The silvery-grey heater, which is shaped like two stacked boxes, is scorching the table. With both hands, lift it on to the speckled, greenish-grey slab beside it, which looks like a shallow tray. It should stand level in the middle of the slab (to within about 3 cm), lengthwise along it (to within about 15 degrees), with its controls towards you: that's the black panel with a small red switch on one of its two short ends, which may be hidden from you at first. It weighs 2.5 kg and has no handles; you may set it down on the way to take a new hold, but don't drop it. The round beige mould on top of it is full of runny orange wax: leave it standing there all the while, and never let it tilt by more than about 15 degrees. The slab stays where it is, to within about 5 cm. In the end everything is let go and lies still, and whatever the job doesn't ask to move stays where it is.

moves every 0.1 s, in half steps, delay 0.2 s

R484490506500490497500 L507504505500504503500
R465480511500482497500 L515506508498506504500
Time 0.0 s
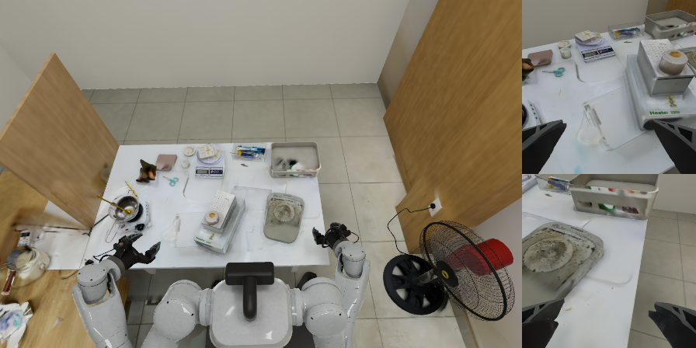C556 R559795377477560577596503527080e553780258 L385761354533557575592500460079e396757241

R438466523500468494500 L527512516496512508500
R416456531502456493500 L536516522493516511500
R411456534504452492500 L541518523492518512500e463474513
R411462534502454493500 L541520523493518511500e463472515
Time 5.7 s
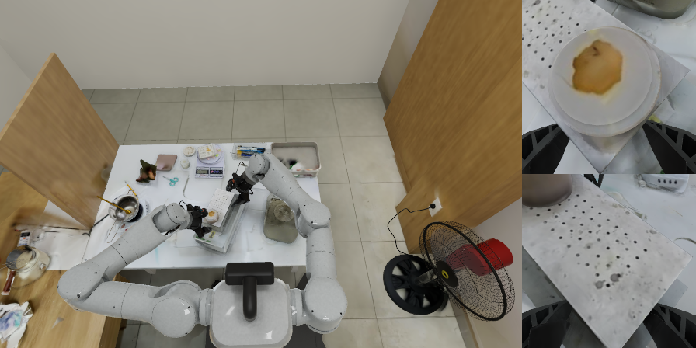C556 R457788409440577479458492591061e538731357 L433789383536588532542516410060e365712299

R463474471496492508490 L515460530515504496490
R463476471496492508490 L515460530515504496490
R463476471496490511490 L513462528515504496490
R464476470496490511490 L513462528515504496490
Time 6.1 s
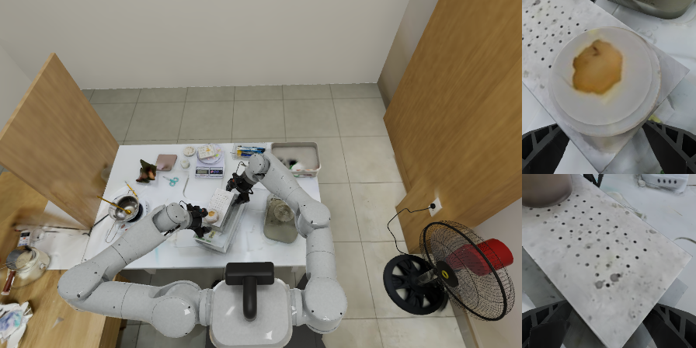C556 R456788409440577479459492591061e538731357 L433789383536588532542516410060e365712299

R464476470495492510490 L515462530515502496490
R467478470496494508490 L513464528513504497490
R470478470496496508490 L511464525513508497490
R472478466495500510490 L510464528513514497490
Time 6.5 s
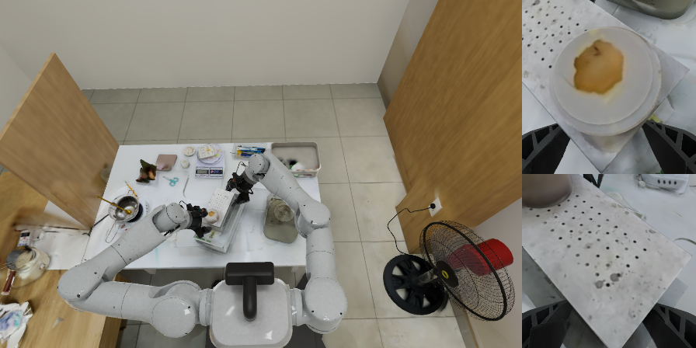C556 R456788409439577480459492591060e539731357 L433789383536588532542516410060e365712299

R476478465495504510490 L512464529515516496490
R479478463495508510490 L512466529513520497490
R480478457495510510490 L513466528512524495490
R483478455498514510490 L516468528512528495490
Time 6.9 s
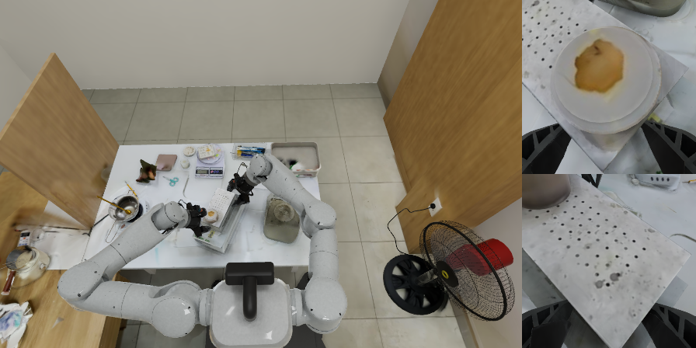C556 R458787408438577485467492594059e546732356 L432788384539587529533516407059e365711300

R483476452498516510490 L516468528510530494490
R482474447496516511490 L516470526509532495490
R480474446496516511490 L518472524509532495490
R480474446496518511490 L521472524509532495490
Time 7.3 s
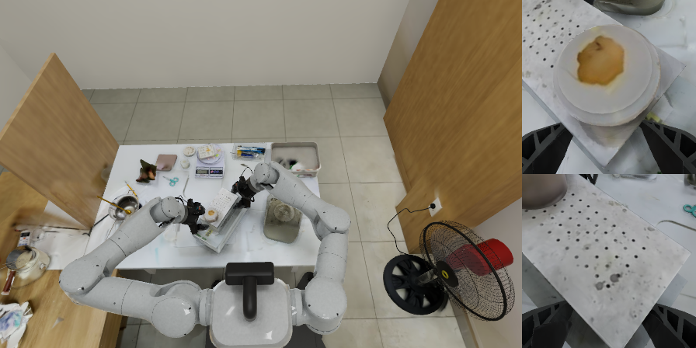C556 R461788406436577498485491598058e557736352 L432788386544587522516517403058e366709304

R478474446496518511490 L522472523508532494490
R476472447498516510490 L525472523508532494490
R476470450499516511490 L526472525508532494490
R474470451500516513490 L529470525508534494490
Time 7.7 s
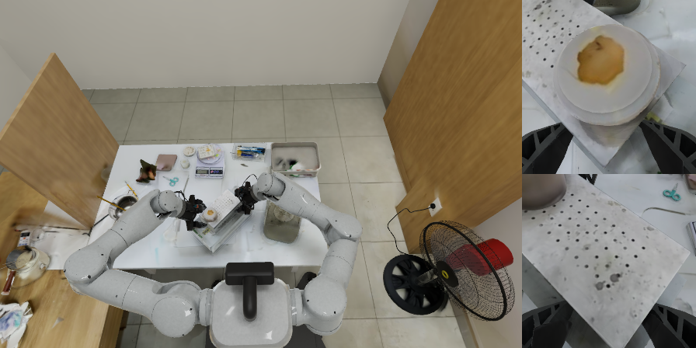C556 R464788401438577511506491599058e566741347 L431788388547587513496517401057e369705311

R474470451500516513490 L532472523506534492490
R473470452500518513490 L534472521506532492490
R473470455500520513490 L535472520506532492490
R472470458500520513490e511506491 L536472522505532490490
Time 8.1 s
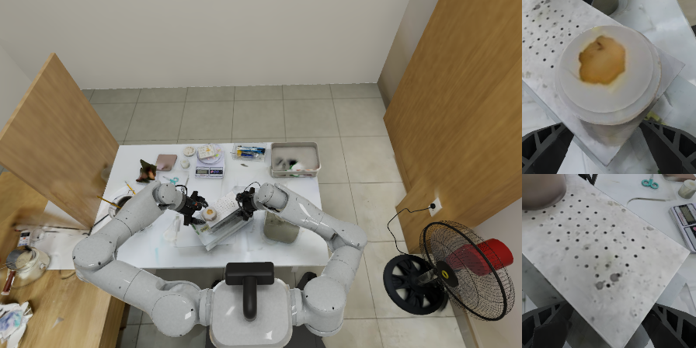C556 R466788396442577526529490595057e570748341 L431788391549587501472517405057e374702320

R472470461500520513490e517478501 L539474522505532490490
R479472463501520507490 L547474518505532490490
R479470466504520507490 L548472520505532488490
R479474466504522507490 L548474517504532489490
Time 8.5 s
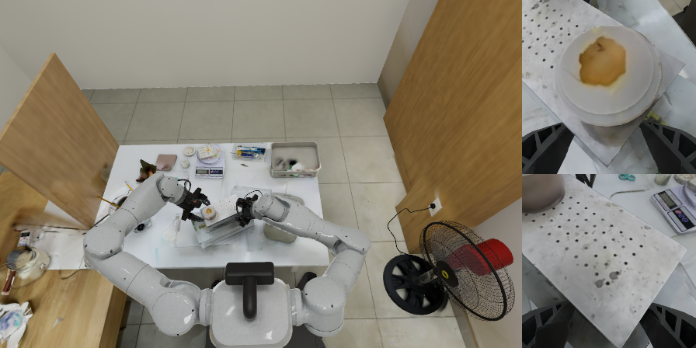C556 R467788392446576536547492588055e572750338 L431788393547588493456516412056e378702327

R479478466501522507490 L548476514504532489490
R478476471502520509490e481514503 L548476514502528487490
R478476477504518507490e485500510 L550476516502524487490
R477476482504514507490 L548478514504520489490
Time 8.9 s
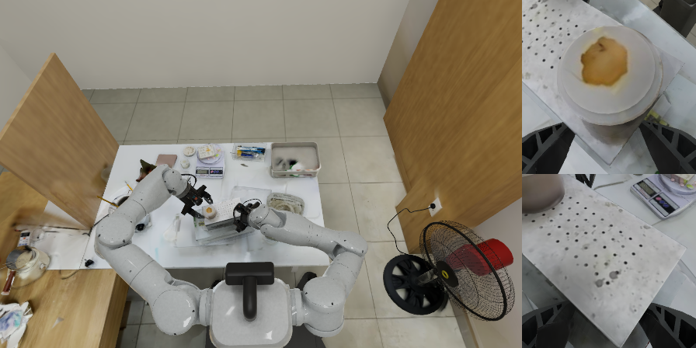C556 R468788387454576546563491577054e570754337 L433788395545588483439516423054e383702334

R478476487504510507490 L547478513504516489490
R477480488504506507490e494478518 L546480508502512487490
R475482489504502507490e500466521 L544484505502510487490e520488514
R481482496505498506504 L546486505502506487505e517488511
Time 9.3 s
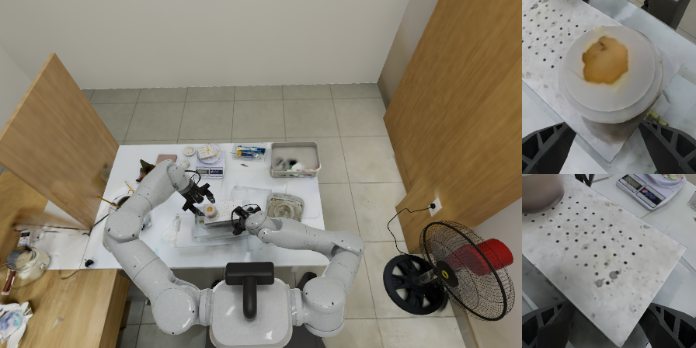C556 R468789385459576550571491570054e569753338 L434789396542588478431515429053e387703338

R480486498504498507500 L545488504502504487500
R481490496502498506507 L541492502502502487507
R482494494501496507500e503474513 L540496501501502489500
R482496491501496507508e506468516 L534498497499504490509
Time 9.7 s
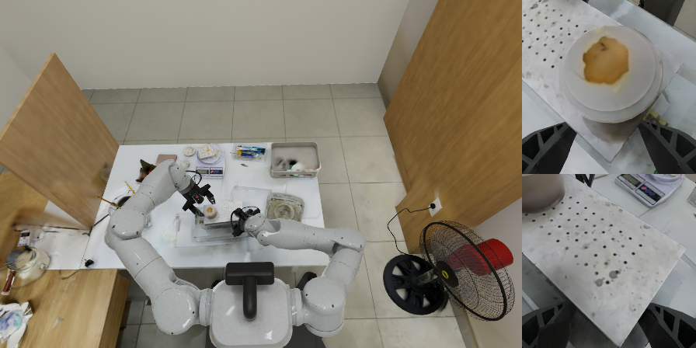C556 R468790385461576551571490569054e570750340 L434790397543588478430516430053e389702339

R483494489501494504500 L530500495499504493500
R480488488501494504500 L527496495499502493500
R480488488500496506500 L527496495499502493500
R480486488500496506500 L529496494499504493500
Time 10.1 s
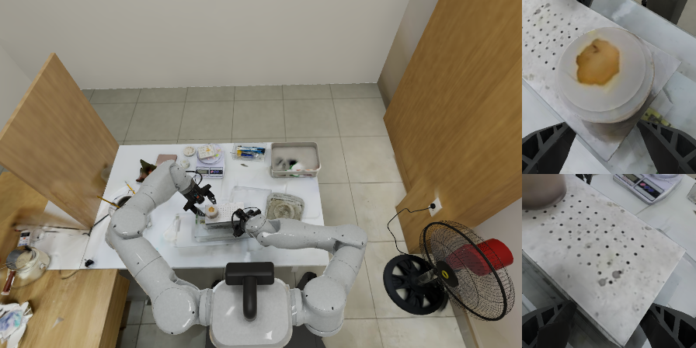C556 R469792385461576551572490569054e571747341 L435791397543587478430517430054e389703340

R480486488500496506500 L529496494499504493500
R480486488500496506500 L527494495499504493500
R480486488500494506500 L527494495499502493500
R480486488500494506500 L527494495499502493500
R480486488500496506500 L527494495499502493500
R484490487500496506505 L520496496500502494505
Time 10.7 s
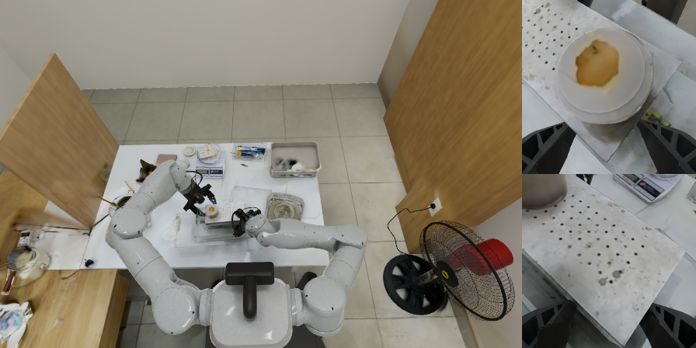C556 R469792385461576551572490569054e571747341 L435791397543587478430517430054e389703340

R489492483498496504500 L513498497
R493494482500496503514 L506498500499502496514
R496496483498496501511e507482505 L500498503499500498509
R500488487498498501521e508474509 L495490504498500501520
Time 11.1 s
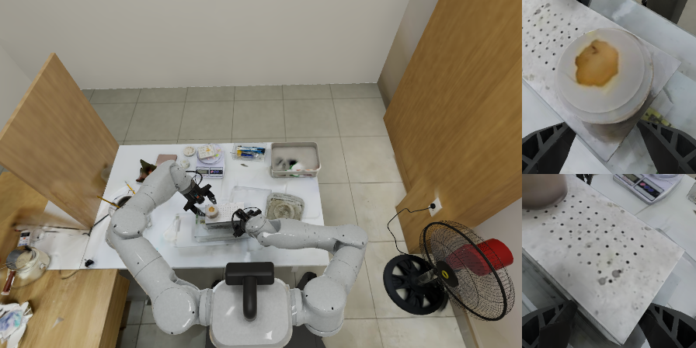C556 R469791384460576551571491570058e571746341 L435791397545587478430518430058e389703340

R506476495500498500515 L493480504500500500515
R506456498502500499509 L495456507503500500509
R506440500 L495440507e504466492
R499450508504486499500 L498452501502486499500e490466479
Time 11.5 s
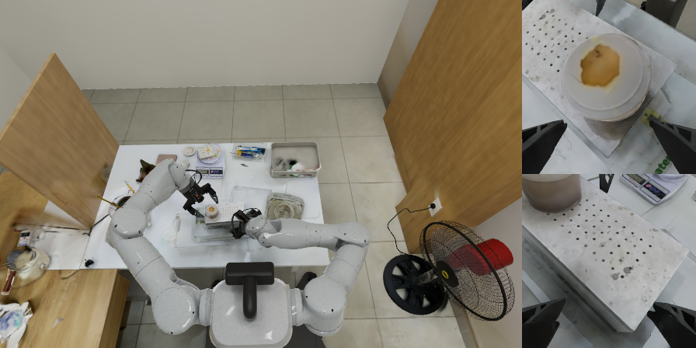C556 R469788382460577549571492570078e573742342 L434787397544587477430517430078e389701339

R500470516503472497500 L495478491500474503500
R508482525502462493500e527442501 L495486478500460503500
R509480532502454490500e524428506 L497484474500450503500
R515482537504452489500 L498484473501448502500
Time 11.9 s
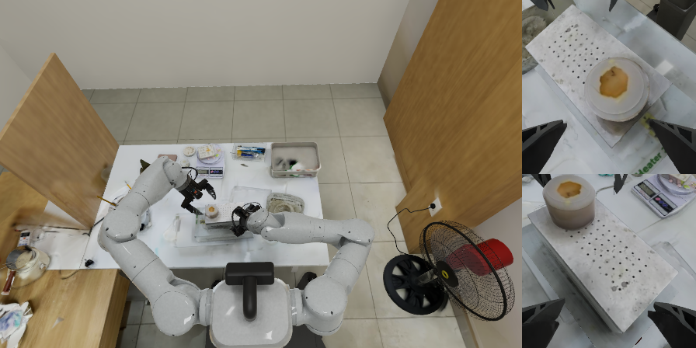C556 R468780383450578538551491586078e575734343 L434780396547588489449516415078e384696331

R513484534504452489500 L498486473501450502500
R514490532502450487500e492412515 L500488472500450503500
R513490537502446487500e480408520 L501490473501448502500
R515492540504448486500 L502490472500448500500
